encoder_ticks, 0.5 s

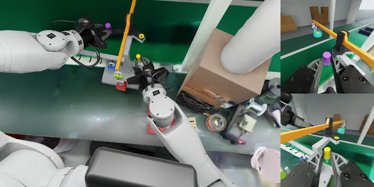R joints -90 -73 46 -113 16 26 -18, 440 81 241, 83 48 -28, 50 -87 0, 18. L joints 146 35 -104 -107 -104 -19 4, 528 222 274, 76 -41 -50, -47 -88 0, 21. Camera 107 6 907, 27 5 -96, 20 -98 0
1026,1218,2570,767,2230,2349,1840,18,3707,2447,861,832,869,1830,2095,21

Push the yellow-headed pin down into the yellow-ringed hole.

1201,1112,2629,864,2271,2455,1856,0,3707,2447,861,832,869,1830,2095,0
